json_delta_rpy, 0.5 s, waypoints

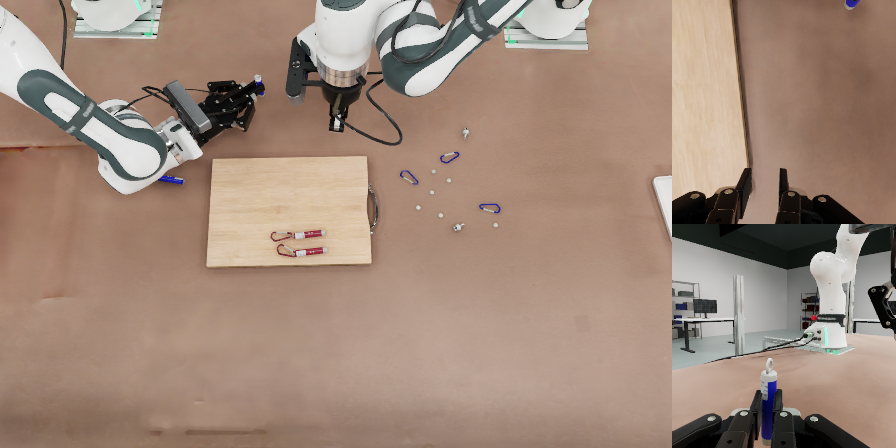R 256 -148 86, -63 77 0, 77 63 -1, 13. L 348 25 111, -1 -4 -100, -100 10 0, 27. Camera 872 23 1030, -32 0 -95, -1 100 0

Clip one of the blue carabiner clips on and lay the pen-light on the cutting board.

{"right": {"position": {"x": -0.6, "y": 1.1, "z": -0.2}, "rotation": {"roll": 0.1, "pitch": 0.1, "yaw": 0.0}, "grip": 0.00}, "left": {"position": {"x": 34.4, "y": 70.6, "z": -19.5}, "rotation": {"roll": 0.4, "pitch": -0.1, "yaw": -17.7}}}
